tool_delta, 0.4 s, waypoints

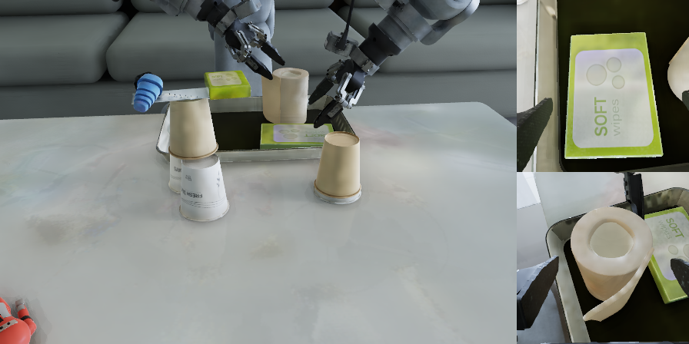R 36 276 864, 73 65 -22, -29 0 -96, 91. L 96 327 754, -64 77 2, 1 -1 100, 99. Camera 383, 0 51 86, 100 1 0

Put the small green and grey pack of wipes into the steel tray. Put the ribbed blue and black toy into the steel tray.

R525498467499501500501 L537499453501501502501
